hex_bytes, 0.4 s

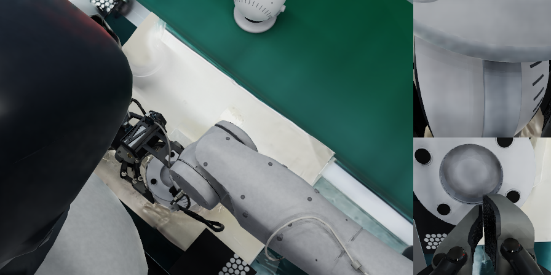R -34 936 233, -19 97 17, 66 0 75, 0. L -68 1027 249, 74 19 -64, -63 -12 -77, 91. Camera 1098, 0 95 31, 100 0 0

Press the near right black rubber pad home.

7B17377E8800800800FFF80080080080080080056D
